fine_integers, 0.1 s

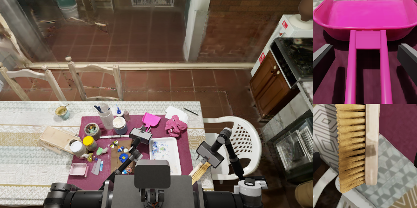R 274 -317 128, -16 17 -97, 72 70 1, 82. L 579 67 32, 81 -28 -51, -34 -94 -2, 54. Camera -85 -9 1349, 56 0 -83, 0 -100 0
27374,-31704,12822,-11358,-26928,-1429,8200,57886,6730,3196,25655,-4737,14592,5398

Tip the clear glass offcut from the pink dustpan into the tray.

27374,-31715,12820,-11352,-26932,-1428,8200,57484,6805,4501,25653,-4795,14584,5488
